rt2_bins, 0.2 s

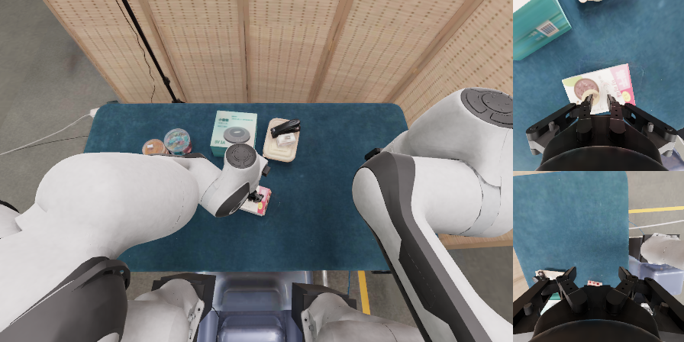R 332 -251 319, 0 0 -100, -100 2 0, 85. L 363 56 70, 0 1 -100, -46 -89 0, 31. Camera 147 7 854, 37 2 -93, 8 -100 1

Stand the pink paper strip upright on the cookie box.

0 128 128 128 128 128 128 0 128 128 137 128 128 128 105
